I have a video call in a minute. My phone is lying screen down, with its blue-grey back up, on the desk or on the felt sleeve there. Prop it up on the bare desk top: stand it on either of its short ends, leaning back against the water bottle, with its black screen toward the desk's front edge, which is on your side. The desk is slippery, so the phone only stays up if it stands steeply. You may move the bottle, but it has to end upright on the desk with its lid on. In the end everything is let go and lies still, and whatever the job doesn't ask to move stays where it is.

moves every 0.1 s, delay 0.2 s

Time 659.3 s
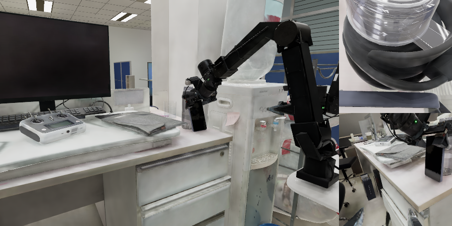C512 R600537443400502495495518598047 L529541478469567568586489550086

L498495502
L498495502
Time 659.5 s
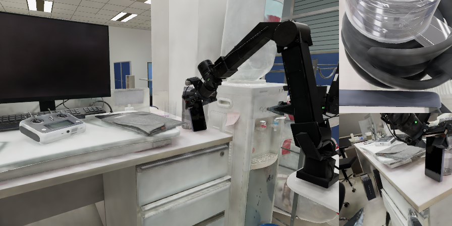C512 R600537443400502495495518598047 L529541478469567568586489550087

L502489494
L506483486
L514475472
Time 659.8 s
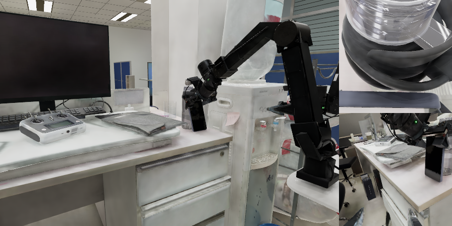C512 R600537443400502495495518598047 L529540478469567568586489550087

L519473462
L520474460
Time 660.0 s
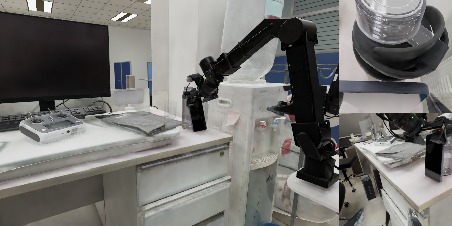C512 R600537443400502495495518598047 L531536475468565569586489550087

L519477463
L512490477
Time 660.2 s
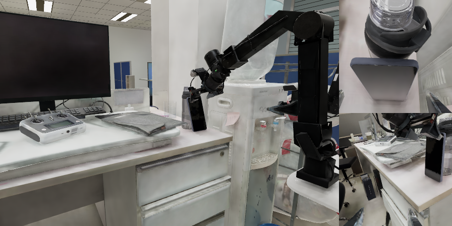C512 R600537443400502495495518598047 L534530468468565569586489550087

L505499490
L502505498
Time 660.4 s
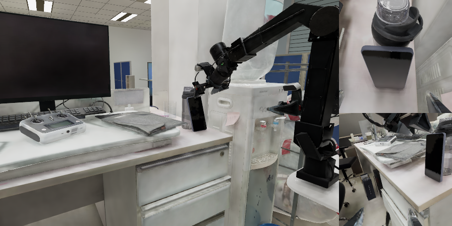C512 R600537443400502495495518598047 L537525462467564569586489550087

L501504499
L501504499
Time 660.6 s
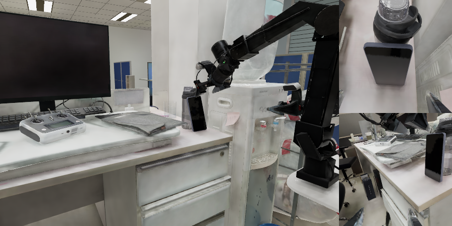C512 R600537443400502495495518598047 L538524461467565569586489550087

L501504499
L501503499
L501502499
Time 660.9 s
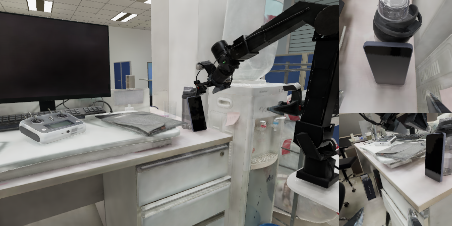C512 R600537443400502495495518598047 L538524461468565569586489550087

hold
hold
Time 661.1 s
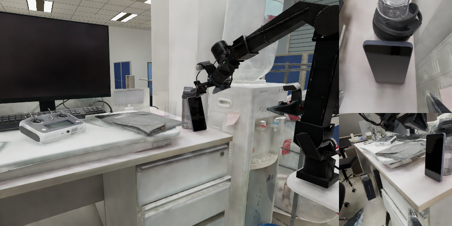C512 R600537443400502495495518598047 L538525461468565569586489550087

hold
hold
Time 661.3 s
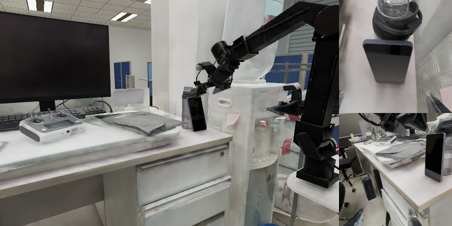C512 R600537443400502495495518598047 L538525461468566569586489550087

hold
hold
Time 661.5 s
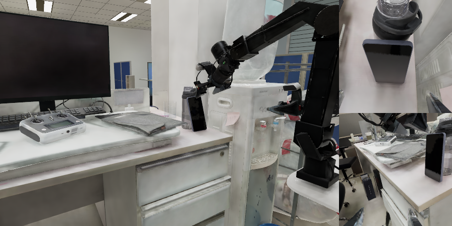C512 R600537443400502495495518598047 L538525461468566569586489550087

hold
hold
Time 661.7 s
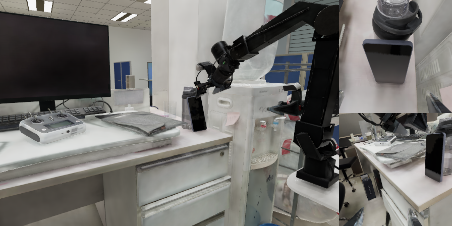C512 R600537443400502495495518598047 L538525461468566569586489550087

hold
hold
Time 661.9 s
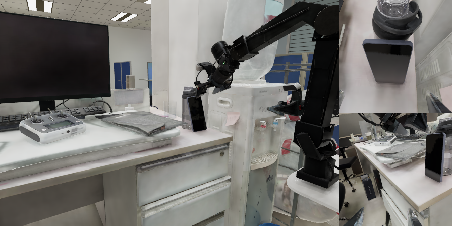C512 R600537443400502495495518598047 L538525461469566569586489550087

hold
hold
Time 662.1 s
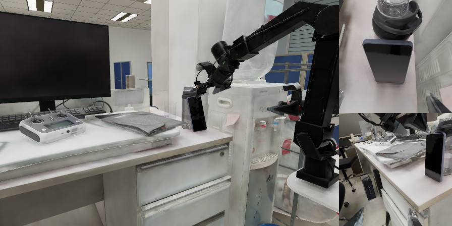C512 R600537443400502495495518598047 L538525461469566569586489550087

hold
hold
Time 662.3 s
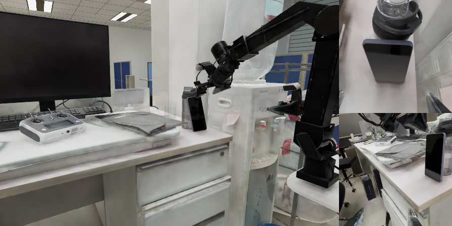C512 R600537443400502495495518598047 L538525461469566569586489550087

done
